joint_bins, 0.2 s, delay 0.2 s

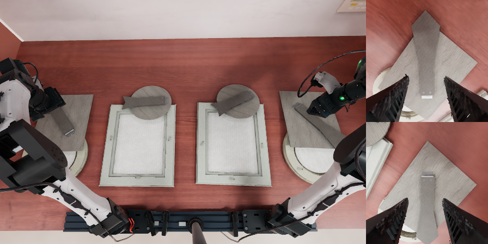R joints -31 122 104 -70 -12 -65, 378 -434 89, 11 17 -98, 57 -82 -7, 67. L joints 33 120 99 -56 -6 -2, 376 520 92, 14 22 -97, 60 -79 -9, 66. Camera 64 34 795, 34 1 -94, 0 -100 -2

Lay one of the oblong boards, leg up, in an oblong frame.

128 127 127 128 128 128 183 128 128 128 128 127 128 183
